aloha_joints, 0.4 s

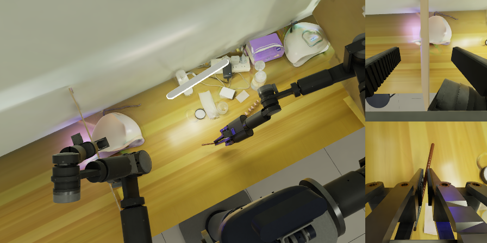R joints -5 66 -20 -101 80 38 -4, 370 -73 62, 9 52 -85, 99 -11 4, 6. L joints 0 105 63 100 75 -148 -112, 462 384 423, 30 2 -95, -1 -100 -2, 75. Camera 133 202 1429, 27 -12 -95, -43 -90 -1
[-0.005, 1.832, 1.100, 1.752, 1.315, -2.580, -1.950, 1.00, -0.094, 1.160, -0.343, -1.770, 1.398, 0.663, -0.064, 0.08]

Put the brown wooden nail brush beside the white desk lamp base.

[-0.004, 1.837, 1.103, 1.751, 1.316, -2.582, -1.953, 1.00, -0.314, 1.335, -0.044, -1.580, 1.014, 0.920, 0.340, 0.00]
